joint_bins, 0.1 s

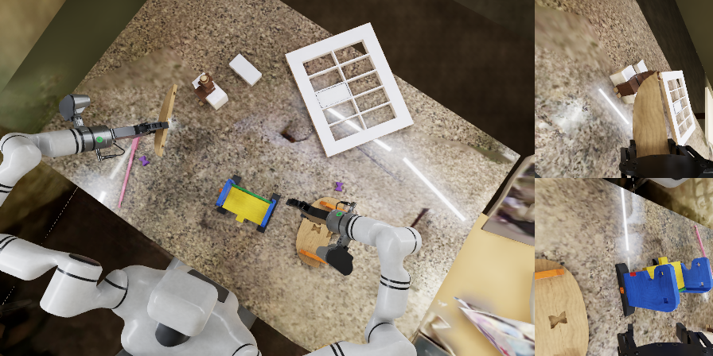R joints 55 66 -110 -64 -65 -91 31, 360 -118 153, -7 60 -80, 10 80 59, 61. L joints 10 -47 80 101 60 54 147, 370 320 177, 59 -45 -67, 38 -58 72, 49. Camera 292 -54 1163, 10 5 -99, 48 -88 1

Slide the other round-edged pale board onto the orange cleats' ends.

128 129 128 130 129 127 128 255 129 127 128 131 127 127 126 27
